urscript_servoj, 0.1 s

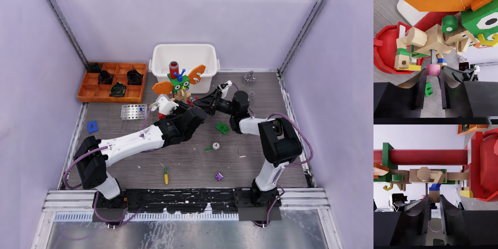R joints 15 102 47 55 -50 89, 366 -43 213, 42 91 1, 1 1 -100, 18. L joints -60 93 75 -23 -60 -85, 326 5 239, 94 11 -33, 33 -63 71, 24. Camera -171 7 968, 49 -1 -87, -1 -100 0
servoj([0.2574, 1.7889, 0.8253, 0.9588, -0.8656, 1.5586]) # right
rq_move(202) # right
servoj([-1.0509, 1.6169, 1.3006, -0.4077, -1.0488, -1.4922]) # left
rq_move(185) # left

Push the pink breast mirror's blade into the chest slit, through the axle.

rq_move(255) # right
servoj([-1.0414, 1.6136, 1.2917, -0.3877, -1.0431, -1.4819]) # left
rq_move(228) # left
